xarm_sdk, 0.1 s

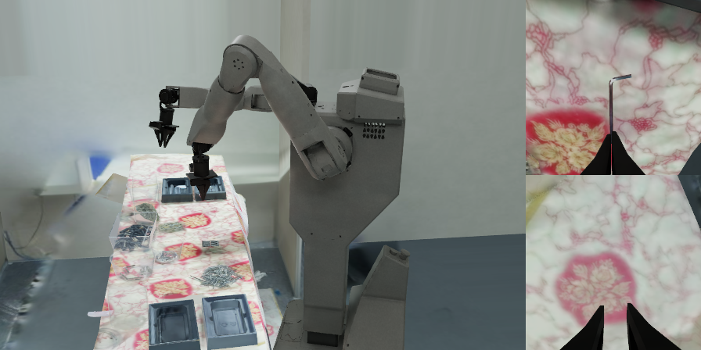R 752 -253 127, 12 19 -97, 98 -15 9, 18. L 454 124 58, -1 -2 -100, -83 -56 2, 1. Base. Head 22 56. Camera -176 2013 866, 20 -92 -34, -98 -21 0
right.set_servo_cartesian([751.7, -253.3, 127.3, 174.9, -11.8, 82.2])
right.set_gripper_position(169)
left.set_servo_cartesian([453.6, 124.2, 57.8, 178.9, -0.6, -55.9])
left.set_gripper_position(7)
base.move(0.0, 0.0, 0.0)
head.move(21.8, 56.3)

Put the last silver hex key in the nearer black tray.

right.set_servo_cartesian([751.7, -253.3, 127.5, 175.1, -11.8, 82.2])
left.set_servo_cartesian([450.0, 121.4, 58.4, 178.4, -0.1, -56.2])
left.set_gripper_position(0)
head.move(21.8, 56.4)
